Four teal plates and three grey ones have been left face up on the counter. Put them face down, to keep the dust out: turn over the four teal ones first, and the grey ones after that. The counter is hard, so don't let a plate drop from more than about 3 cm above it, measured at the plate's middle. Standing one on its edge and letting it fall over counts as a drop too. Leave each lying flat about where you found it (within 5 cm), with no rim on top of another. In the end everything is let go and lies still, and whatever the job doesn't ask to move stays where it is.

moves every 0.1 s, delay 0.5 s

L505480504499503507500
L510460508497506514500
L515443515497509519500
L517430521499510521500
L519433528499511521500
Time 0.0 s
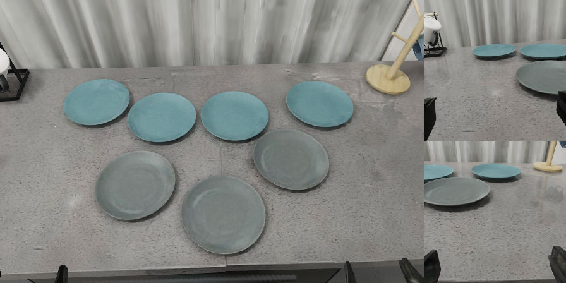C551 R573644299501519598600495500099 L423638294496506600600504504098

L520437533498511521500
L522443539498511522500
L524447543499511521500
L523455542500510519500
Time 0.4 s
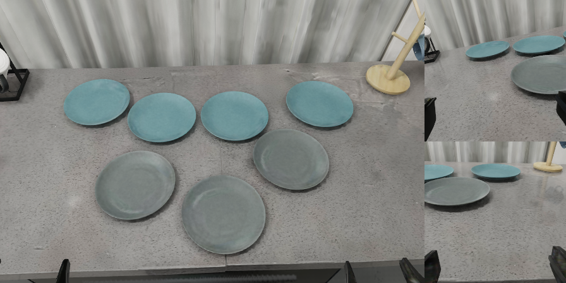C551 R573644299501519598600495500099 L426631297501513599598518496098

L523460540501509517500
L521464536501508514500
L522468535502508513500
L523470536502508513500
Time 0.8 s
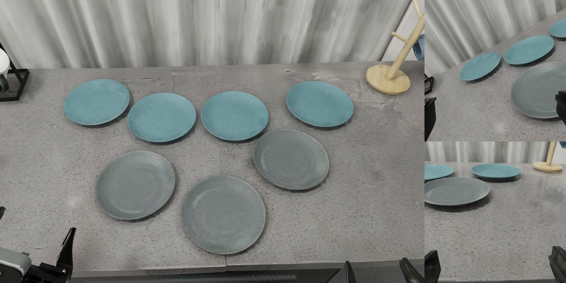C551 R573644299501519598600495500099 L433615308510521597590540482098

L525470536503508512500
L526472536503508512500
L527474535504508511500
L527474534504508512500
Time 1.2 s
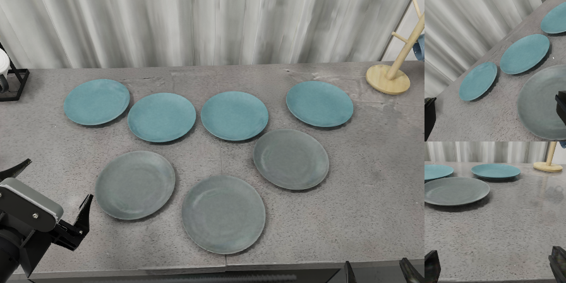C551 R573644299501519598600495500099 L439608321515529595578556471098

L518474522505506507500
L518475521505506507500
L522475523506507507500
L528476528505507508500
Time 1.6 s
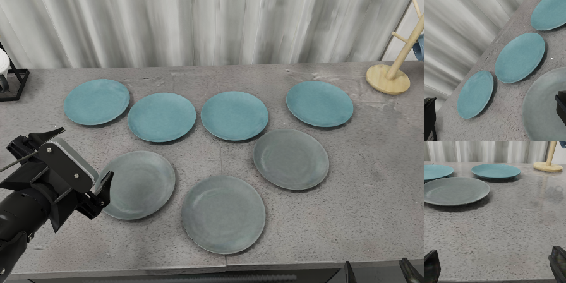C551 R573644299501519598600495500099 L447608335519537591565565460098

L521474518506505504500
L520475517506505504500
L523476520507506506500
L528477525507508508500
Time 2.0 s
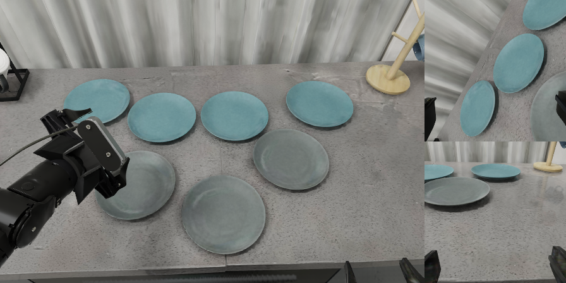C551 R573644299501519598600495500099 L454609344521541589552572454098

L520474516507505505500
L520474515507505505500
L523474516508506505500
L528476520508507507500
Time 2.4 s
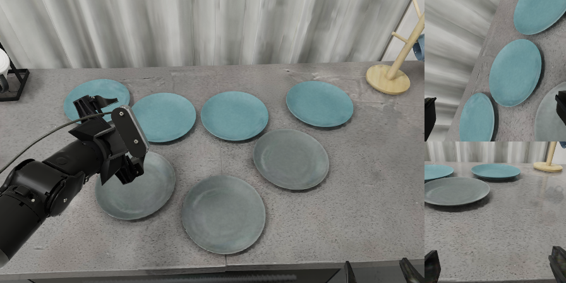C551 R573644299501519598600495500099 L462613353524546586542575449098

L520472513508505504500
L520472512508505504500
L522473514508506505500
L528475517509507506500
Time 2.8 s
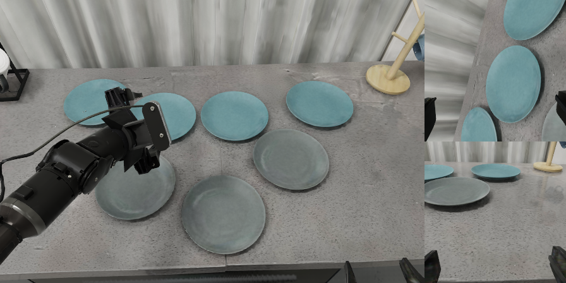C551 R573644299501519598600495500099 L469618361525549583530578445098

L520470510509505503500
L520470509509505503500
L522470511509506504500
L528472514509507505500
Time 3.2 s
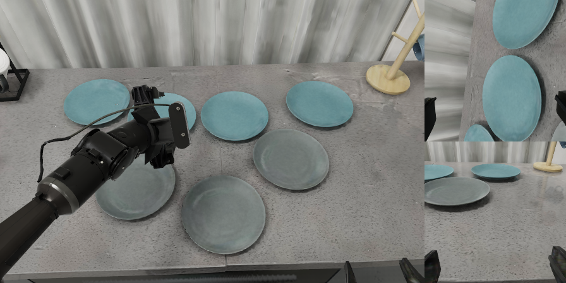C551 R573644299501519598600495500099 L477624368526553581519579442098

L519466508509505503500
L519467507509505503500
L522468508510506503500
L525469510510507504500
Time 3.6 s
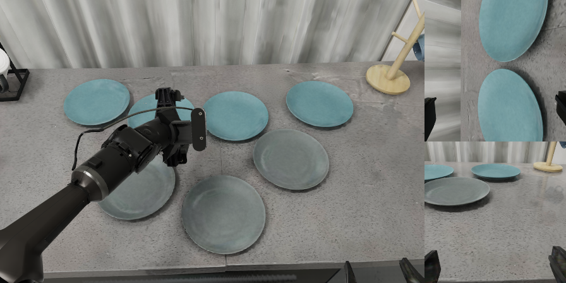C551 R573644299501519598600495500099 L485632373527556578507580441098

L520464506509505502500
L516460504509504501500
L513456504510503499500
L513454504510503499500
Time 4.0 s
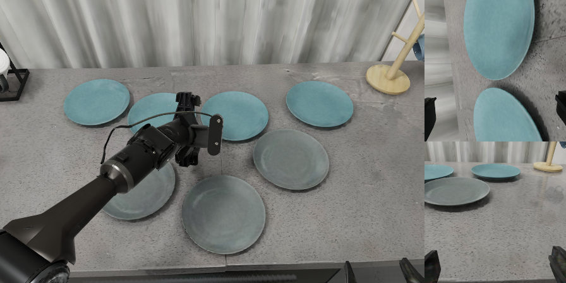C551 R573644299501519598600495500099 L492640377528559576495580440098

L512452503510503498500
L510449503510502498500
L508450502509502497500
L508452501508501497500
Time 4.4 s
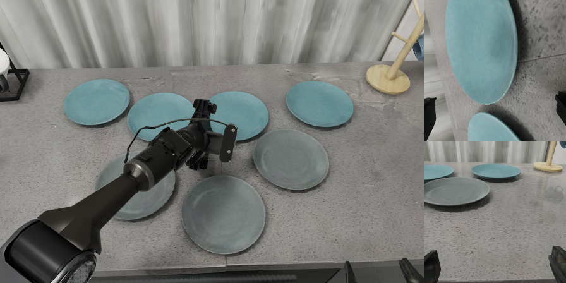C551 R573644299501519598600495500099 L499649380528562574485579440098

L507455501508501497500
L507457500507501498500
L506459500507501498500
L505459499506500497500
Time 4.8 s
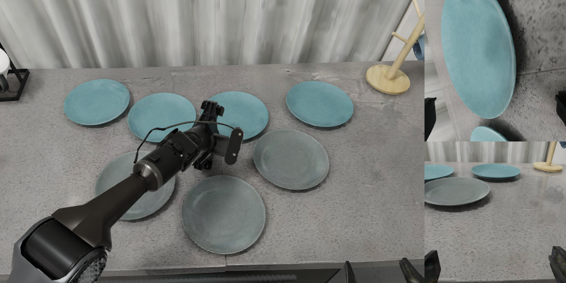C551 R573644299501519598600495500099 L502651381529561574480579442098

L502458498505499497500
L501458497505499496500
L501459497505499496500
L500459497505499496500
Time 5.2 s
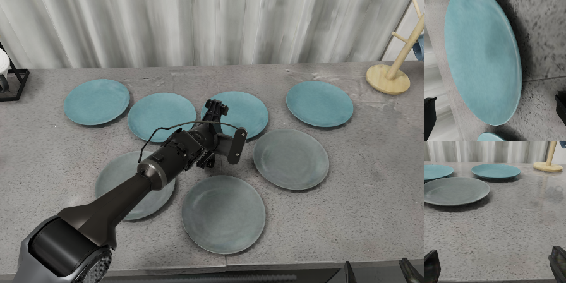C551 R573644299501519598600495500099 L504651383530560574478580444098

L500458497505499496500
L500460497505499496500
L501462498505499496500
L501466501505500496500
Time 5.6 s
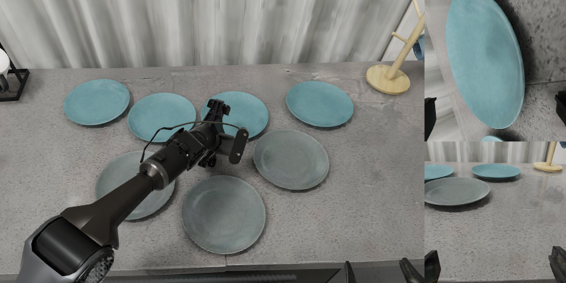C551 R573644299501519598600495500099 L505651383530559575477580445098

L500477502504500498500
L500489501
hold
hold
hold
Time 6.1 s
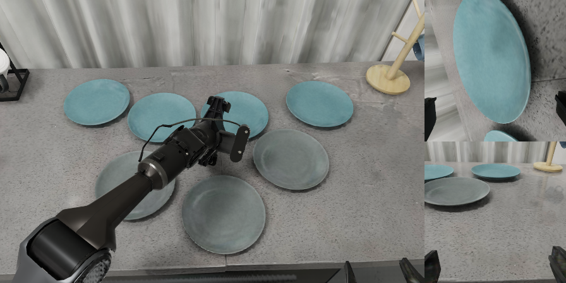C551 R573644299501519598600495500099 L505646382530558575479581446098

hold
L505512506
L510520510
L510522509500500499500
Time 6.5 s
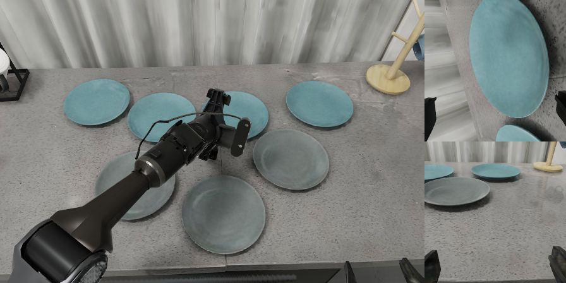C551 R573644299501519598600495500099 L506641382531556577480583448098

L509525508
L508522508
L507515507
L506510508
L506506510
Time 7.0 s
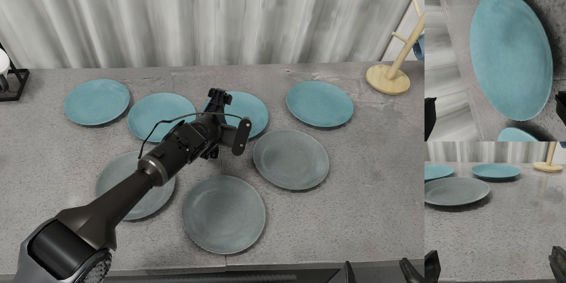C551 R573644299501519598600495500099 L506643384530556577479583448098

L506504510
L505505507
L504505506
L503504506
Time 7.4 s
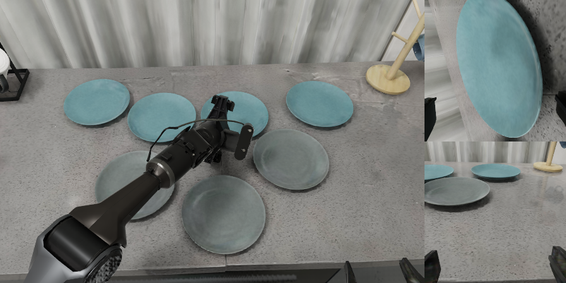C551 R573644299501519598600495500099 L508650386530556577479583448098

L503503507
L502503506
L500503504
L499503502
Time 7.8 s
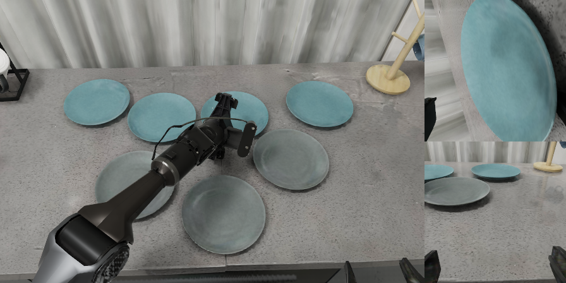C551 R573644299501519598600495500099 L510650389531554578479584450098

L499503502
L498502502
L498502501
L498503501
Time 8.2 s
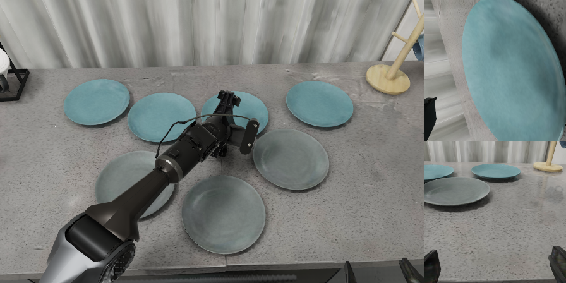C551 R573644299501519598600495500099 L512650391531555577479584449098

L499503501
L499502501
L499502500
L499502500
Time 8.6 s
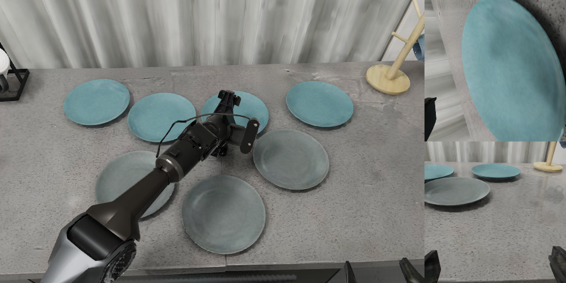C551 R573644299501519598600495500099 L512650391532555577479583449098

L499502500
hold
L499502500
hold
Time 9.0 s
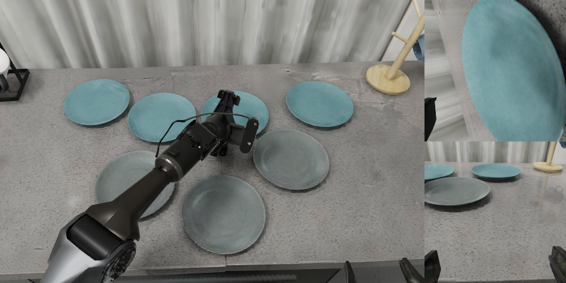C551 R573644299501519598600495500099 L512650391532555577480583449098

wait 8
L500501498497500501460
L499501496494500502460
L499497496493500503460
L500489497495501502460
L501484498497501501460
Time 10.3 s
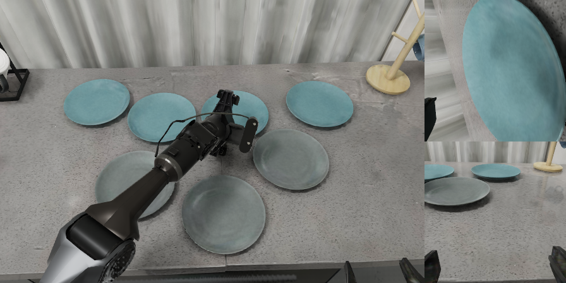C551 R573644299501519598600495500099 L511650392532555577480584449098

L501484498498501501467
L501486499499500500483
L501487500
L503475504507501493500
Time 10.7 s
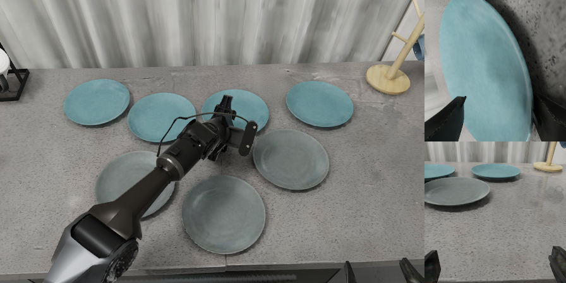C551 R573644299501519598600495500099 L510655390529563572477578441042

L505464508513502487500
L506456511518503483497
L508446514521502480497
L509439514523502478497
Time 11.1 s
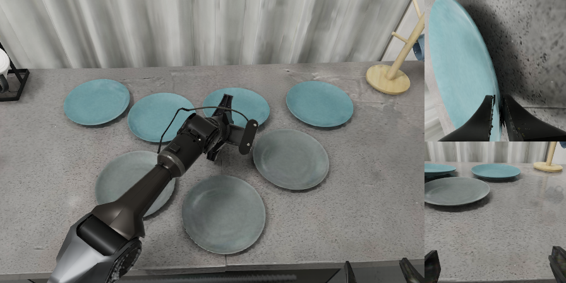C551 R573644299501519598600495500099 L510655389527568568475573437004

L509436513523502477497
L509437513524502477497
L508436512523502477497
L507436512523502477497
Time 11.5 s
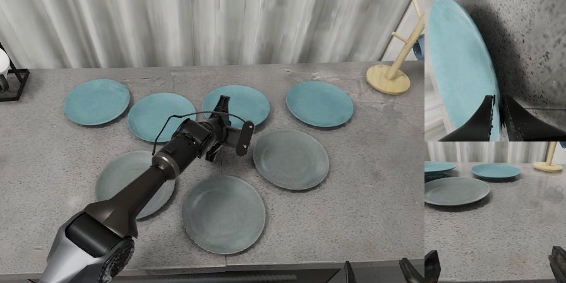C551 R573644299501519598600495500099 L510655390533561572480579442004

L507434510524503477497
L505442507509499461497
L504454503493496445497
L503465501480496434497
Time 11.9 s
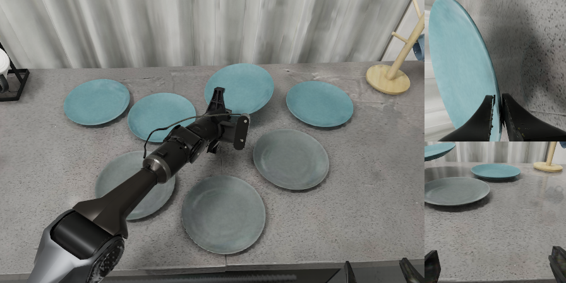C551 R573644299501519598600495500099 L511646394543541581494590457004

L503471501475497430497
L502471501473498429497
L501469501473499428497
L500468501473499429497
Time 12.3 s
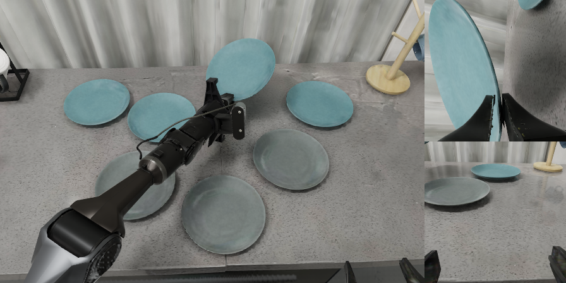C551 R573644299501519598600495500099 L512636397549519585521592468004

L500468500473499429497
L500468500471499431497
L500469500469500432497
L501476499465500434496
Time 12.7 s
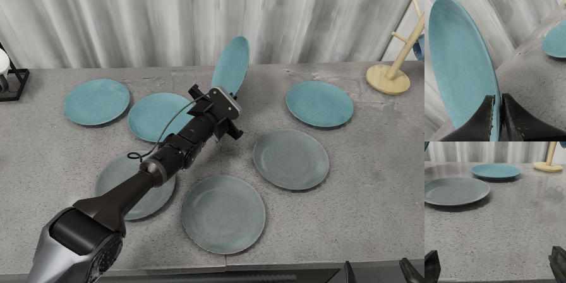C551 R573644299501519598600495500099 L513637398551513585576541449004

L502481499462500435496
L502483499461499436496
L502485499461499437496
L503484499475499457496
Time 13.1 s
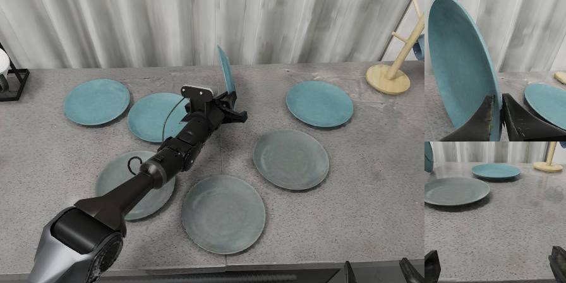C551 R573644299501519598600495500099 L513635398551506586581461456004

L504484498488500477496
L505485498498500492496
L505485497501501496496
L505486497502501498496
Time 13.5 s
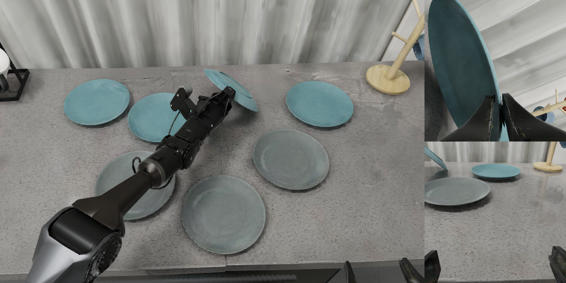C551 R573644299501519598600495500099 L512634399550508586531405491004

L506486497502501498496
L505486498
L505487498503501499497
L503488498503500499496
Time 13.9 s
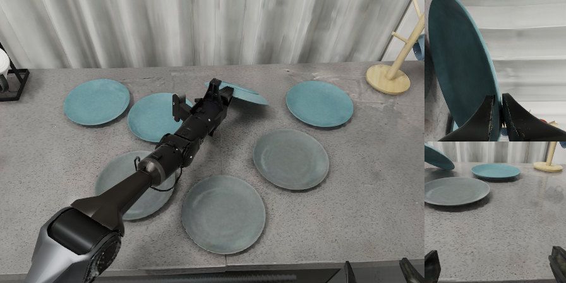C551 R573644299501519598600495500099 L511633399549510586505400508004

L500489500503500499497
L499490501503500499497
L498490501503500499497
L498491501
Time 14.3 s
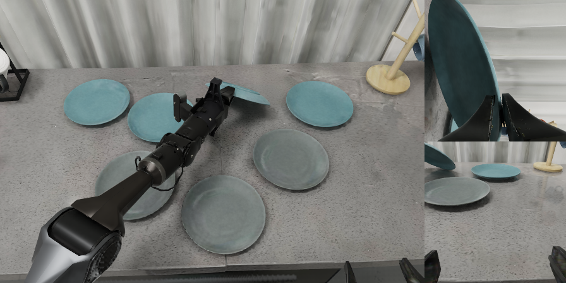C551 R573644299501519598600495500099 L512633398550511586504401510004

L498492501
L499493500
L499493500
L499495500
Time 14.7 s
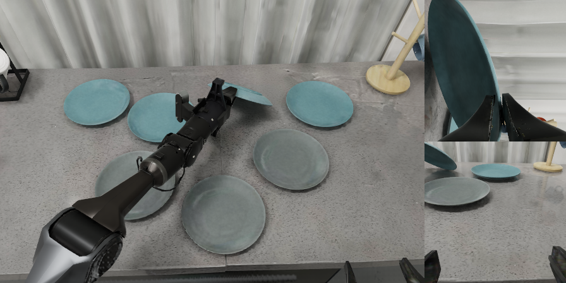C551 R573644299501519598600495500099 L513633398550511586504401510004

L499497500
hold
hold
hold
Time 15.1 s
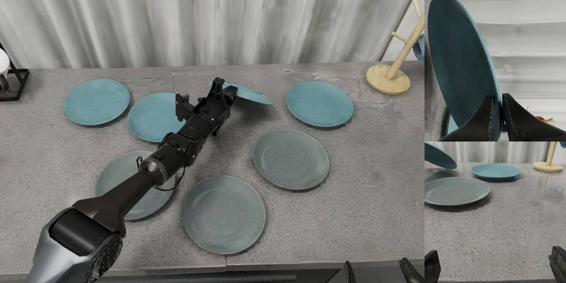C551 R573644299501519598600495500099 L513632398551510586504400509004

hold
hold
L495509493496499502540
L490517485492499504540
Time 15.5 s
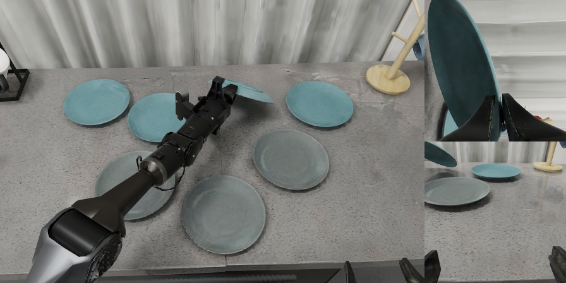C551 R573644299501519598600495500099 L513631398551508586503400507004

L491528486487500508540
L494537490483500510540
L498545497479500513540
L500551501476500514533
L502551503476500514516
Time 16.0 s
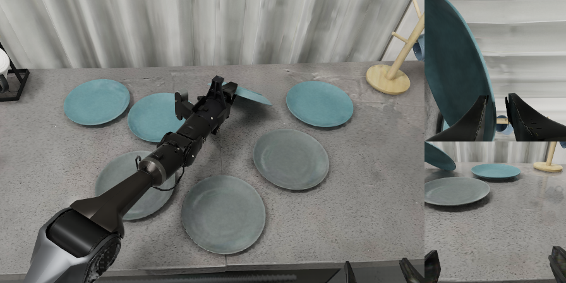C551 R573644299501519598600495500099 L513630397551509586504400508024

L502554504475499514505
L500554502475499515500
L499552498474500516500
L495543491477500514500
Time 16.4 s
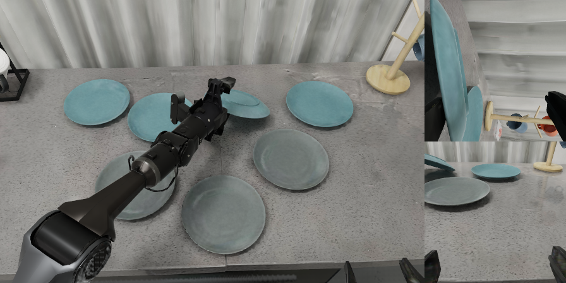C551 R573644299501519598600495500099 L511633394550523584511403520087

L492535484479501512500
L487523476485501509500
L484514470489501506500
L484504470492500504500
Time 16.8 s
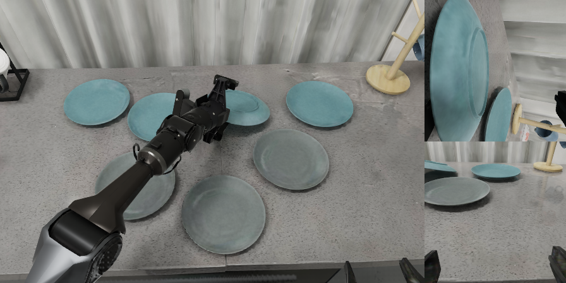C551 R573644299501519598600495500099 L512641396545545577521411539097

L486496474494500503500
L477503488494498503500
L466514500494497503500
L458523509493495503500
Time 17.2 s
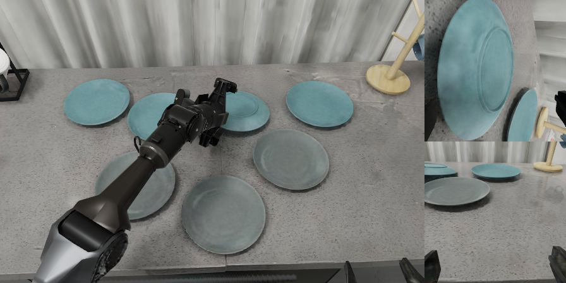C551 R573644299501519598600495500099 L509644392541559570529419552097

L455528511493494503500
L457529509493494502500
L459528507493495502500
L459527506494495502500
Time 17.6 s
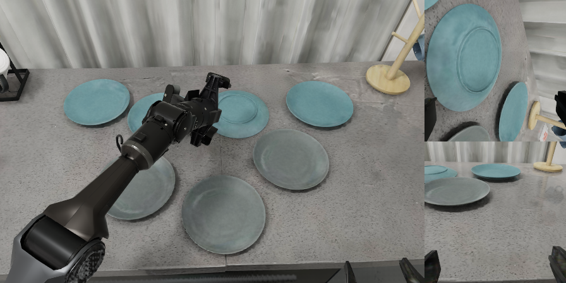C551 R573644299501519598600495500099 L504634386541557571528418550097

L458528506493495502500
L458528505493494501500
L458529504493494501500
L458530502493494501500
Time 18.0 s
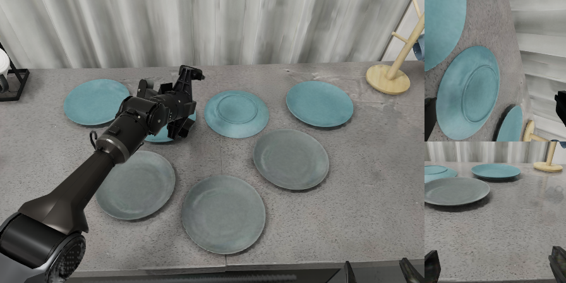C551 R573644299501519598600495500099 L489633391535556575523417551097

L458530502493494501500
L458531500493494501500
L458532499493494500500
L458532499493494500500
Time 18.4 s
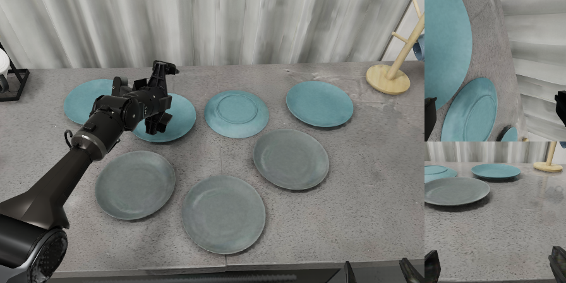C551 R573644299501519598600495500099 L475632395530554579519416551097

L458533498492493500500
L458533496492493500500
L459534495492493500500
L459535494492493500500
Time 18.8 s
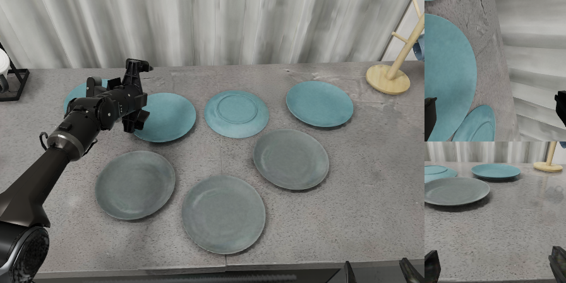C551 R573644299501519598600495500099 L460631397523552582514415550097

L459536493492493499500
L462536493492493499500
L474535493492496499500
L479535493491497499500
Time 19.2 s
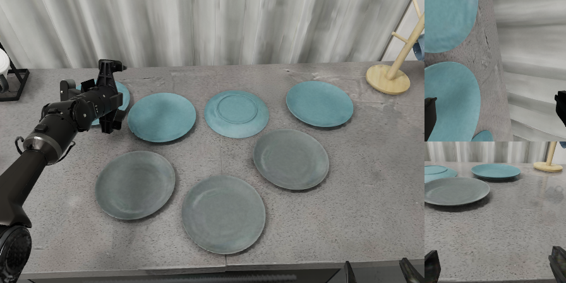C551 R573644299501519598600495500099 L445631397516551585510414550097

L483536493491497499500
L484537492491497498500
L486537493491497498500
L489537493490498499500
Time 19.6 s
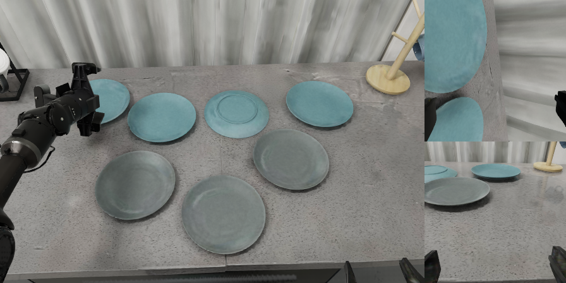C551 R573644299501519598600495500099 L430632396508549587505413549097

L492536494490499498500
L493536494490499498500
L493537493490499499500
L494537493490499499500
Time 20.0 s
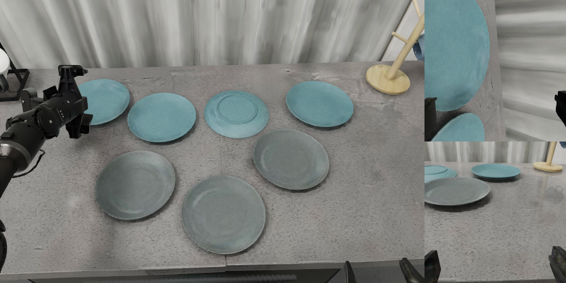C551 R573644299501519598600495500099 L423633395504549587503413548097

L494536494491499498500
L497535494491500498500
L499535495490501499500
L502535495490501498500
